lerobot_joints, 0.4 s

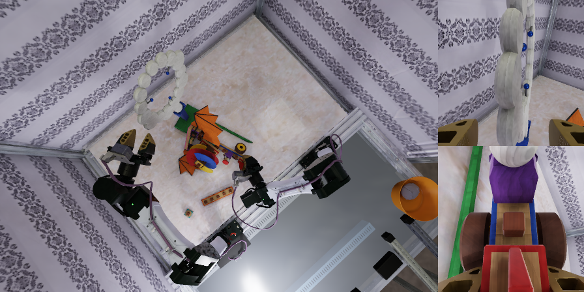R joints 78 119 65 -39 72 28, 219 -7 57, 93 -20 -31, 19 -47 86, 31. L joints 11 105 86 17 66 -5, 501 227 347, 55 -83 -2, -83 -55 10, 47. Camera 259 98 950, 9 -6 -99, -65 -76 -1
{"right_j1.pos": 78.3, "right_j2.pos": 118.8, "right_j3.pos": 65.2, "right_j4.pos": -39.1, "right_j5.pos": 72.3, "right_j6.pos": 27.9, "right_grip.pos": 32, "left_j1.pos": 10.8, "left_j2.pos": 104.7, "left_j3.pos": 86.3, "left_j4.pos": 17.5, "left_j5.pos": 65.5, "left_j6.pos": -4.8, "left_grip.pos": 49}

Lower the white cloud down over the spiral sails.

{"right_j1.pos": 78.1, "right_j2.pos": 117.2, "right_j3.pos": 64.0, "right_j4.pos": -36.9, "right_j5.pos": 70.9, "right_j6.pos": 27.0, "right_grip.pos": 0, "left_j1.pos": 10.8, "left_j2.pos": 104.7, "left_j3.pos": 86.3, "left_j4.pos": 17.5, "left_j5.pos": 65.5, "left_j6.pos": -4.8, "left_grip.pos": 50}
